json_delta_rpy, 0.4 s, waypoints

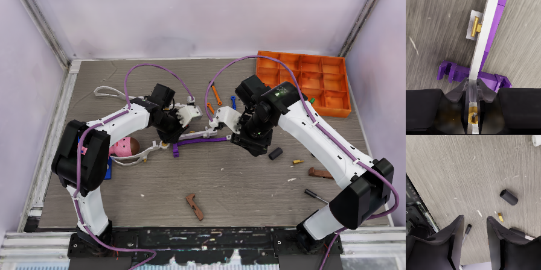R 227 -146 195, 6 25 -97, 97 -24 0, 30. L 345 96 43, 17 -44 -88, -92 -40 2, 8. Camera -162 -9 962, 49 1 -87, -1 -100 -2

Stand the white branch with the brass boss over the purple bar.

{"right": {"position": {"x": 0.6, "y": 0.2, "z": 0.2}, "rotation": {"roll": 0.0, "pitch": -0.1, "yaw": 0.1}, "grip": 0.34}, "left": {"position": {"x": 3.3, "y": -4.7, "z": 6.7}, "rotation": {"roll": -1.4, "pitch": -0.9, "yaw": -0.4}, "grip": 0.00}}
